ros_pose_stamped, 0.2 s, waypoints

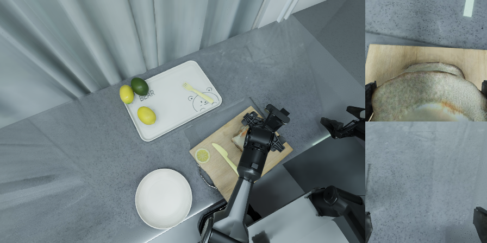R 251 -380 153, 82 -5 -57, -6 -100 0, 99. L 323 -159 104, 16 -56 -82, -96 -27 0, 92. Camera 251 194 763, 32 -15 -94, -44 -90 0
right_pose: {position: {x: 0.2512, y: -0.3802, z: 0.1528}, orientation: {x: 0.886, y: -0.027, z: 0.463, w: 0.016}}
right_gripper: {position: 0.0985}
left_pose: {position: {x: 0.3230, y: -0.1591, z: 0.1040}, orientation: {x: 0.760, y: -0.574, z: 0.243, w: 0.183}}
left_gripper: {position: 0.0923}

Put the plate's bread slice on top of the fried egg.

right_pose: {position: {x: 0.2512, y: -0.3801, z: 0.1528}, orientation: {x: 0.886, y: -0.027, z: 0.463, w: 0.016}}
right_gripper: {position: 0.0994}
left_pose: {position: {x: 0.3257, y: -0.1678, z: 0.1028}, orientation: {x: 0.762, y: -0.572, z: 0.243, w: 0.182}}
left_gripper: {position: 0.0864}
